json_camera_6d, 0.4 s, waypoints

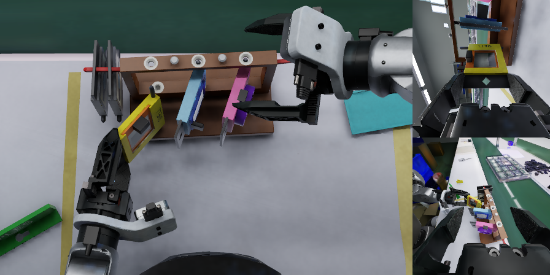R 45 -74 653, -89 -5 45, 17 -96 23, 81. L -109 17 786, 14 -89 44, 3 45 89, 72. Camera 847, -1 -22 -98
{"right": {"position": [0.045, -0.074, 0.653], "rotation": [-0.426, -0.276, -0.862, 0.167, -0.960, 0.225], "gripper": 0.081}, "left": {"position": [-0.109, 0.017, 0.786], "rotation": [0.990, 0.114, -0.086, 0.026, 0.446, 0.894], "gripper": 0.072}}

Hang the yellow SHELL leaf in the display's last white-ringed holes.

{"right": {"position": [0.045, -0.074, 0.653], "rotation": [-0.426, -0.276, -0.861, 0.168, -0.960, 0.225], "gripper": 0.082}, "left": {"position": [-0.107, 0.004, 0.785], "rotation": [0.989, 0.119, -0.089, 0.030, 0.430, 0.903], "gripper": 0.030}}
